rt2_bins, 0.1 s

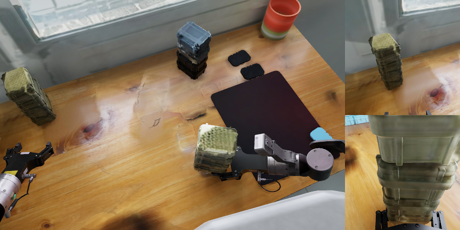R 308 -129 38, 43 83 -36, 89 -46 0, 62. L 469 336 124, 80 -21 -57, -26 -96 -1, 71. Camera 110 73 799, 44 -14 -88, -31 -95 0

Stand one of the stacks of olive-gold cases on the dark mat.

0 128 121 127 127 128 127 179 128 128 128 128 128 128 0
